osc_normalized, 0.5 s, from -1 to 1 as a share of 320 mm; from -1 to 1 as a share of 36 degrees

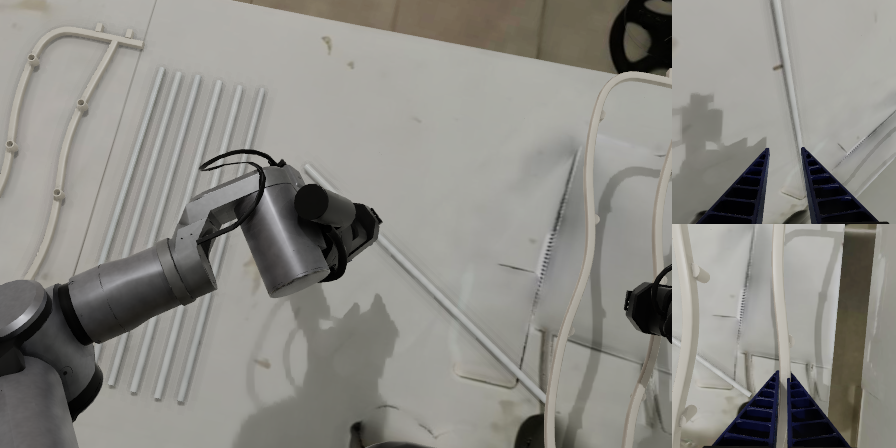R 390 -296 183, 34 2 -94, 5 -100 0, 10. L 406 76 109, 26 -24 -93, 68 -64 36, 34. Camera 134 47 1162, 27 6 -96, 21 -98 0

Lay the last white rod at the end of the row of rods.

[0.000, 0.000, 0.000, 0.000, 0.000, 0.000, 1.00, -0.011, -0.219, -0.076, 0.118, 0.179, 0.243, 0.41]
